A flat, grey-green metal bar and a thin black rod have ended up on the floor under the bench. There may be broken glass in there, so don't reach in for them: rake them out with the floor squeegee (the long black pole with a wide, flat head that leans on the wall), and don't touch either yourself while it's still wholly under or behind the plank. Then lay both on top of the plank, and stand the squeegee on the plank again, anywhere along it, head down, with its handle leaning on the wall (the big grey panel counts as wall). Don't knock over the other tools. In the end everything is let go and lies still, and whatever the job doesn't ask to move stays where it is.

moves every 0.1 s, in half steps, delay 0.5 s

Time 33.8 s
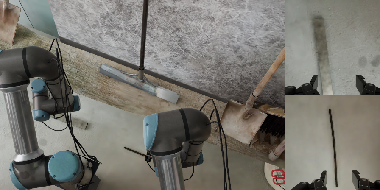C569 R511949338493600502462499408052 L373950395495600493457492410074

R501506497 L498506501
hold
hold
hold
hold
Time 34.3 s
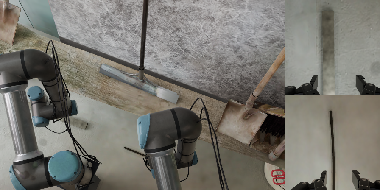C569 R512962336500600500466500406052 L371961397500600500465500406074

hold
R503520503498500501526 L500520504
R506542504498500501526 L500540511
R511584511498500501526 L502578521
R515616515500500500526 L502612530
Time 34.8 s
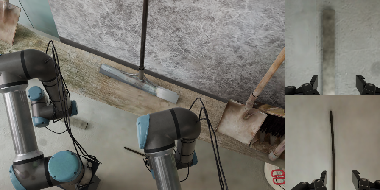C569 R512962336500600500467500406052 L371962397500600500466500406074

R515636515500500500517 L503630532
R514644513 L504640529
R511632511 L502626521
R508616508 L503612512
R506592504 L502588506
